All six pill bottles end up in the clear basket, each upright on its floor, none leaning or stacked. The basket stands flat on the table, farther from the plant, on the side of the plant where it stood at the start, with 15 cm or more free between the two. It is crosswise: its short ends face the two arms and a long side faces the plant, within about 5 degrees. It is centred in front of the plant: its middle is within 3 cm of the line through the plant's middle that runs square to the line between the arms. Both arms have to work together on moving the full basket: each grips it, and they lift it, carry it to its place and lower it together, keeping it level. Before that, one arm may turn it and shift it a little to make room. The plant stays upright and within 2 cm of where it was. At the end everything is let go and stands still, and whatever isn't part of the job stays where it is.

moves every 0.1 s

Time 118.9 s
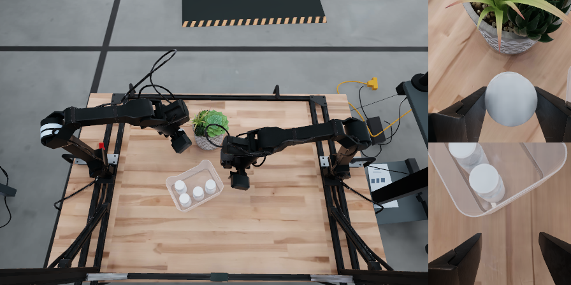C566 R513736324461591489503513599047 L468728359531593521555500417037

R504498503500505499500 L509500488500502500490
R504498502500505499500 L509500488
R504498503500504500500 L508500488
R505498503499505500500 L508500488500501500490
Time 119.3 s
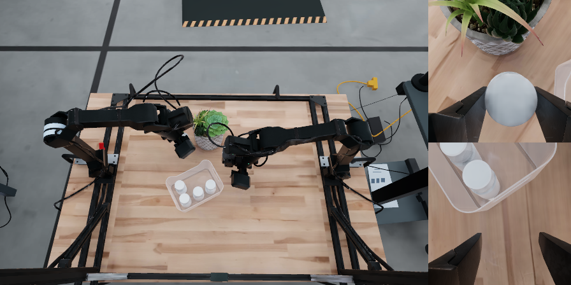C566 R515736325462592491509513599047 L471728355532593520554500416037

R504498502499504500500 L507500490
R503498502499504500500 L508500490500502500490
R504498502499504499500 L508500489
R505498503500505499500 L509500488
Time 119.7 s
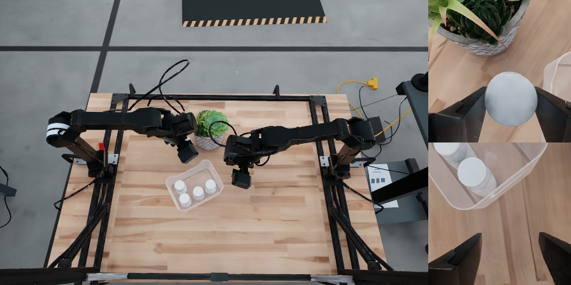C566 R517736326462592492514515598047 L474728351532593519552500415037

R505497503500505500500 L509500487500501500490
R505497502499505500500 L509501488
R505498503499505499500 L509500488500502500490
R505497503499505499500 L508500488
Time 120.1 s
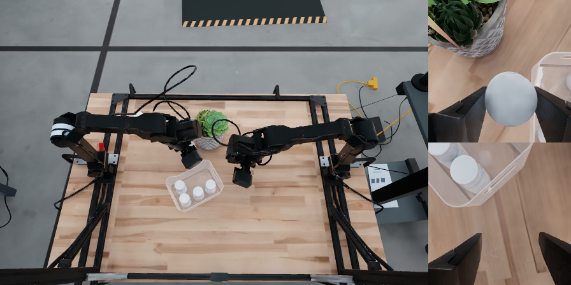C566 R519735327463593494522515596047 L478728345532593519550500414037

R504498502500504500500 L507500490
R504498502500504500500 L507500490
R505499504499504499500 L508500489500501500490
R506498503499504499500 L508500489
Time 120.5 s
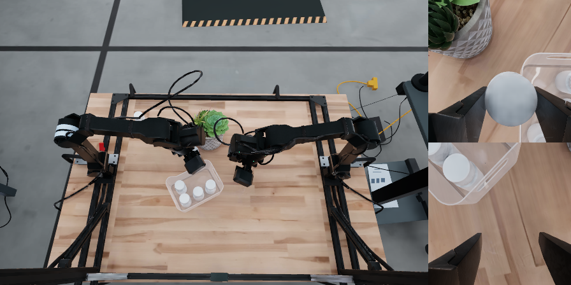C566 R521735328464593496527515595047 L481728341532593518549500413037

R506497503499505500500 L508500489500502500490
R505498502500505500500 L508500490
R504498502500504500500 L507500491
R504498503500503500500 L506500491
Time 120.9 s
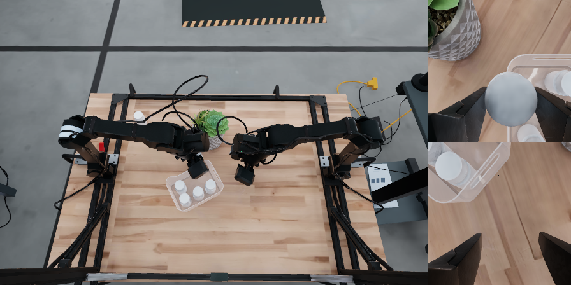C566 R523734329464593497533515593047 L484728337533593518548500412037

R504498502499503500500 L505500492
R503498502 L505501493500501500490
R502498501500502500500 L503501496
L503500496
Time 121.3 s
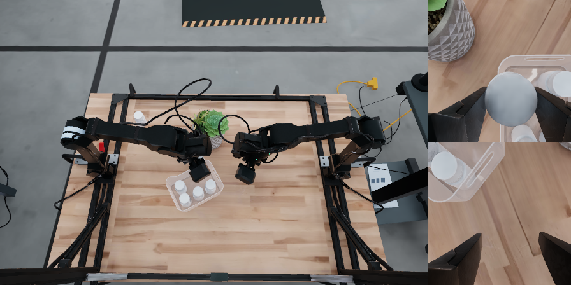C566 R524734329465594498536516592047 L485728335533593518548500412037

L504500496
L503500496
L503500496
L503500496500501500490
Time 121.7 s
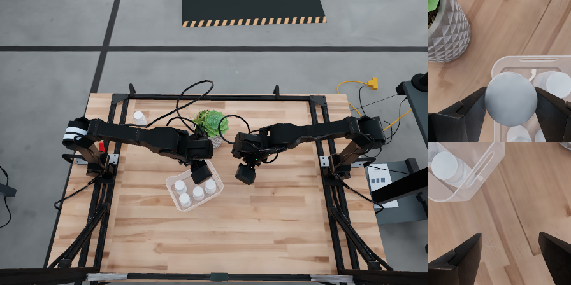C566 R524734329465594498536516592047 L487728333533593518547500412037

L503500496
L503501496
L503501496
L503501497
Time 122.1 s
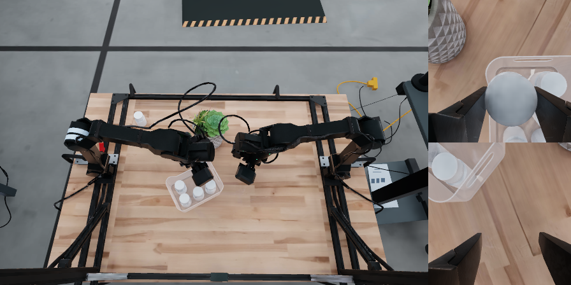C566 R524734329464593498536516592047 L488728331533593517547500412037

L503500497
L503500496
L503500496
L503501496
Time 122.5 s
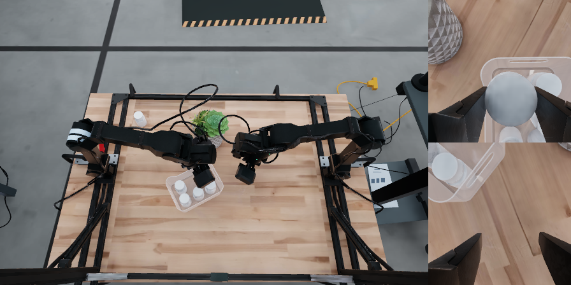C566 R524734329464593498536516592047 L489728330533593517547500412037

L501501498
hold
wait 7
L501506499
L502511498
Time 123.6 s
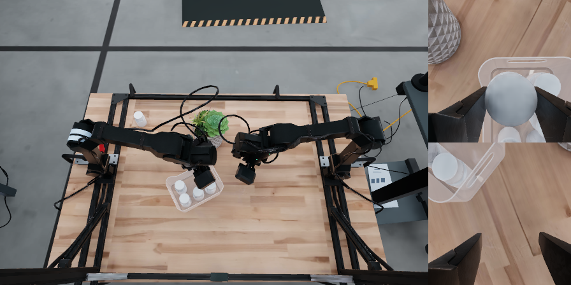C566 R524734329464593498536516592047 L489729329533593518547500412037

L502515499
L502515499
L502515499
L502515499
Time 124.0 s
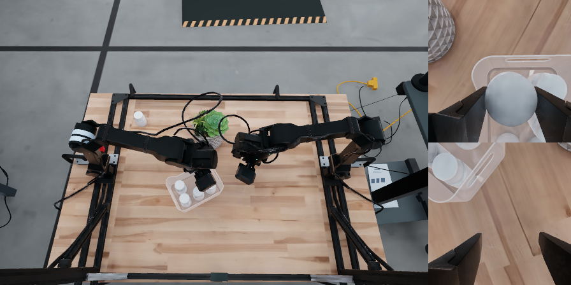C566 R524734329464593498536516592047 L490735329533593518547500412037

L501515500
L500515500
L500513500
L500511500
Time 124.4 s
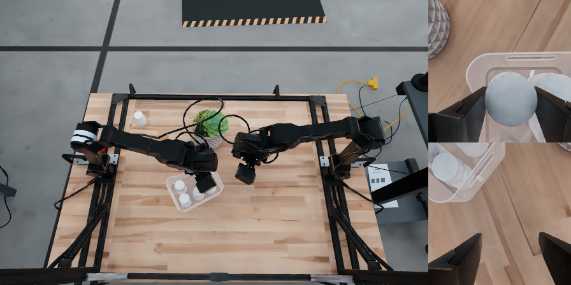C566 R524734329464593498536516592047 L490740329533593518547500412037

L500511500
L500510500
L500509500
L500508500500501500490
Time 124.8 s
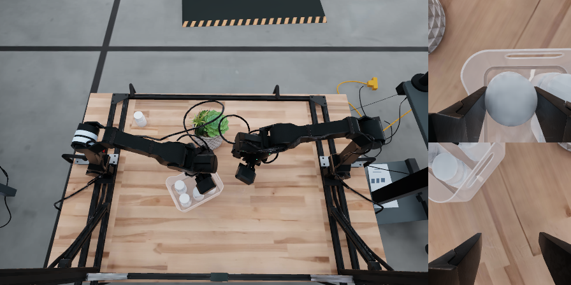C566 R524734329464593498536516592047 L490744329533593518547500412037

L500505500
L500505500
L500505499
L500506499
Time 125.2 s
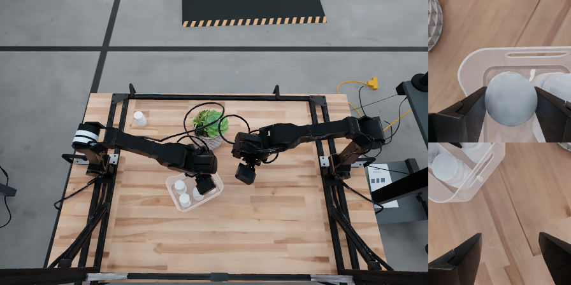C566 R524734329464593498536516592047 L490746329533593517546500411037

L500506500
L500506500
L500505500
L500505499
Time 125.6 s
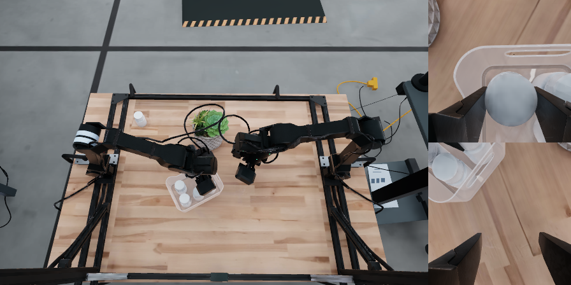C566 R524734329464593498536516592047 L490748329533593517546500411037

L500506500
L500506501
L500505500
L500505500
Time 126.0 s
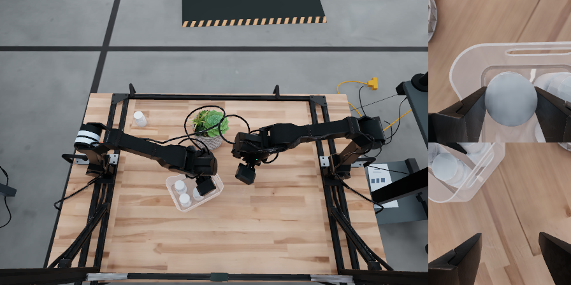C566 R524734329464593498536516592047 L490750329533593517546500411037

L500505500
L500503500
hold
hold
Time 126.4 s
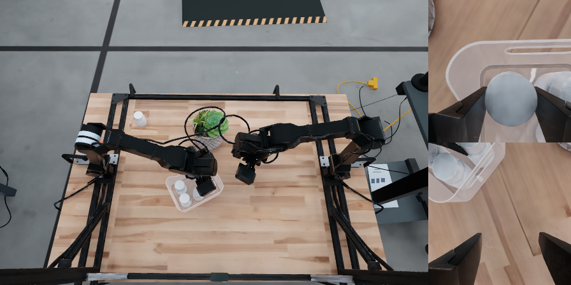C566 R524734329464593498536516592047 L490751329533593517546500411037

hold
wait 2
L500501500499500500514
L500500500500500500510
L499501500500500500507
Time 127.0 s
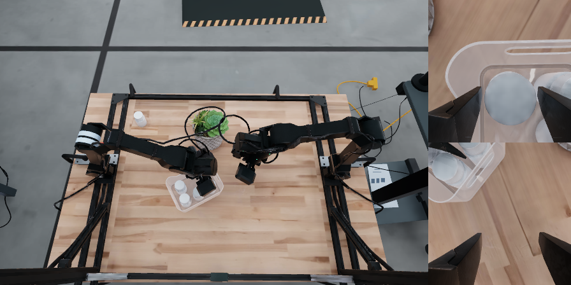C566 R524734329464593498536516592047 L490751329533593517546500411047

hold
hold
hold
L500494500
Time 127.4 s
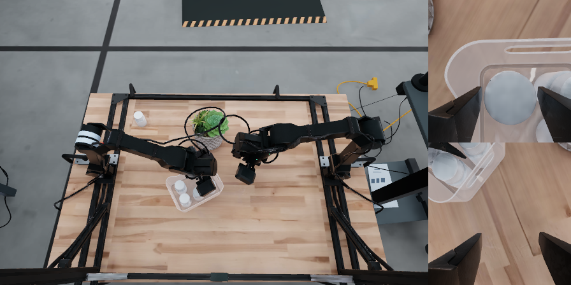C566 R524734329464593498536516592047 L490751329533593517546500411046

L499488501
L500484500
L500485500
L499485500
